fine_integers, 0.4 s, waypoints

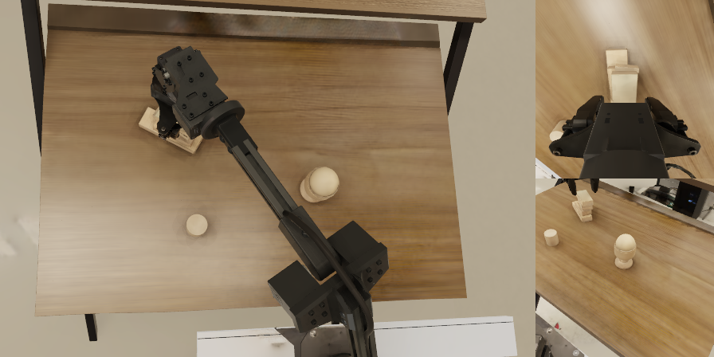R 383 215 78, 0 0 -100, 86 -52 0, 45. Camera 157 245 777, 18 -20 -96, -7 -98 19
38307,21501,7794,27330,15425,34,4526

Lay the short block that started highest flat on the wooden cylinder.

38338,21492,6529,27407,15279,-85,4594
